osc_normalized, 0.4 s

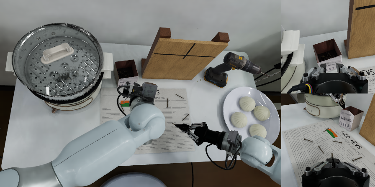R 434 -113 90, 43 67 -61, 85 -52 3, 5. L 604 78 138, 68 1 -73, -10 -99 -11, 29. Camera 304 196 864, 33 -20 -92, -7 -98 18

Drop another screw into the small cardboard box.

[0.188, 0.197, 0.094, 0.038, -0.040, -0.070, 1.00, -0.198, -0.015, -0.057, -0.008, 0.023, -0.114, 0.37]
